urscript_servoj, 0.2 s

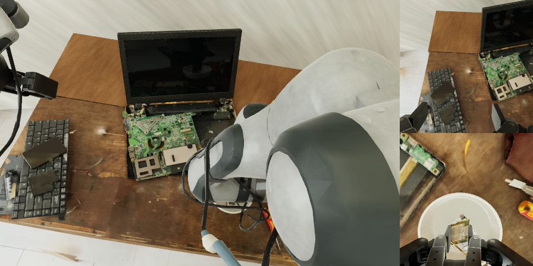R joints 36 9 -19 -158 11 166 46, 368 -129 26, -1 0 -100, -63 -78 1, 27. L joints 8 -65 5 -163 -2 127 11, 345 287 386, 48 -1 -88, 0 -100 1, 89. Camera 4 -22 845, 55 0 -83, 11 -99 8
servoj([0.6362, 0.1486, -0.3240, -2.7601, 0.1936, 2.8896, 0.7966]) # right
rq_move(179) # right
servoj([0.1382, -1.1262, 0.0820, -2.8510, -0.0303, 2.2121, 0.1919]) # left
rq_move(2) # left

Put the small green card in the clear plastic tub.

servoj([0.6384, 0.1450, -0.3269, -2.7606, 0.1885, 2.8866, 0.8094]) # right
rq_move(112) # right
